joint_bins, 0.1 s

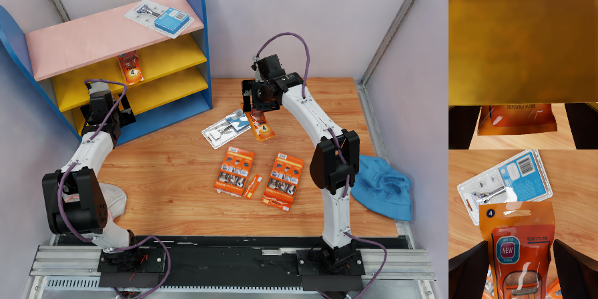R joints 22 123 117 -48 -5 14, 479 -78 166, 51 31 -80, 24 -95 -22, 69. L joints 8 89 61 -4 -14 -9, 436 406 167, 77 36 -53, 42 -91 0, 89. Camera -159 0 965, 51 2 -86, 1 -100 -2

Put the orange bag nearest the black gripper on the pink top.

128 128 128 128 128 128 80 125 121 123 125 126 127 254
